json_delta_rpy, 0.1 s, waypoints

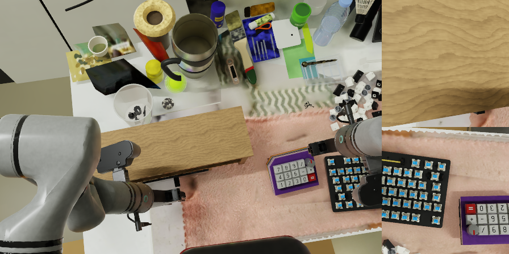R 280 -253 158, 17 2 -99, -11 99 1, 29. L 227 61 51, 2 -43 -90, 5 -90 43, 29. Camera 126 36 989, 27 -4 -96, -14 -99 0

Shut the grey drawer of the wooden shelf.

{"right": {"rotation": {"roll": -0.1, "pitch": 0.2, "yaw": -0.1}, "grip": 0.47}, "left": {"position": {"x": 2.8, "y": 16.9, "z": 36.3}, "rotation": {"roll": 0.5, "pitch": -0.6, "yaw": 0.3}, "grip": 0.47}}
